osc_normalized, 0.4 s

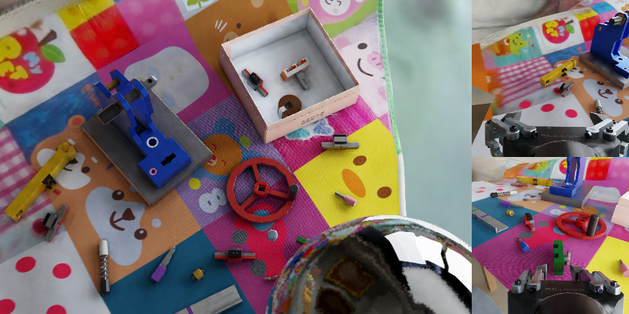R 214 -169 18, 67 55 -50, 66 -75 5, 37. L 300 340 134, 79 -19 -58, -24 -97 -1, 103. Camera 33 93 1113, 35 -15 -92, -40 -92 0

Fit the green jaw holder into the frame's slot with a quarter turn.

[0.006, 0.008, -0.002, -0.001, -0.006, 0.010, 0.39, 0.000, 0.000, 0.000, 0.000, 0.000, 0.000, -1.00]
